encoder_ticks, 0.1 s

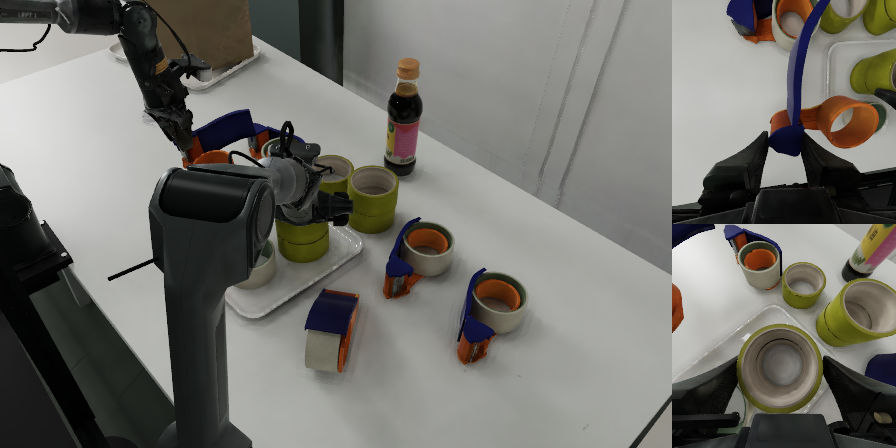R joints 37 110 -68 24 19 -32, 371 2 80, 40 43 -81, 73 -68 0, 99. L joints -4 86 -61 -9 63 1, 291 246 145, 11 -11 -99, -8 -99 10, 40. Camera -74 -582 749, 48 54 -69, 75 -66 0
2466,3305,1273,2327,2265,1683,99,2002,3024,1351,1942,2765,2059,40

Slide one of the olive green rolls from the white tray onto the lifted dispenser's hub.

2470,3317,1259,2337,2270,1668,58,2002,3024,1351,1942,2765,2059,0
